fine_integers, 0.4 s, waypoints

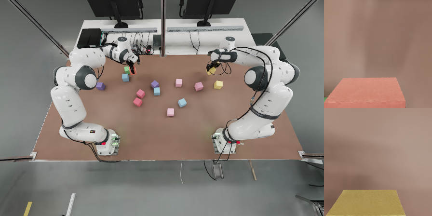R 658 -487 118, 2 0 -100, 27 -96 0, 54. L 661 327 116, 1 3 -100, -98 -21 -1, 57. Camera -110 30 1031, 36 0 -93, -1 -100 0
65819,-48726,11777,-31105,-4303,-307,5426,66138,32694,11553,-24208,19606,144,5653

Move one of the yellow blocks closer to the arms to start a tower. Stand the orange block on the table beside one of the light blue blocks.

64827,-48898,13141,-31163,-4223,42,1493,65150,32729,12947,-24520,19591,67,1583
